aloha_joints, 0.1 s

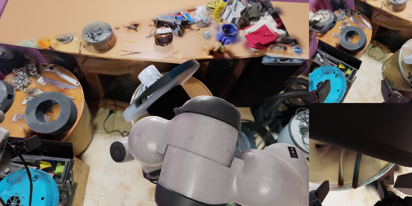R joints 64 38 -20 -136 -37 156 143, 356 -55 -29, 20 -45 -87, -88 -47 5, 89. L joints 8 -63 3 -163 -2 128 10, 349 330 434, 47 1 -88, 1 -100 -1, 89. Camera 90 44 998, 40 -15 -90, -35 -94 0
[0.142, -1.104, 0.055, -2.852, -0.032, 2.229, 0.172, 0.99, 1.116, 0.669, -0.353, -2.369, -0.643, 2.723, 2.493, 1.00]

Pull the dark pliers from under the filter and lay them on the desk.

[0.142, -1.104, 0.055, -2.852, -0.032, 2.229, 0.172, 0.99, 1.255, 0.844, -0.401, -2.224, -0.658, 2.578, 2.633, 1.00]
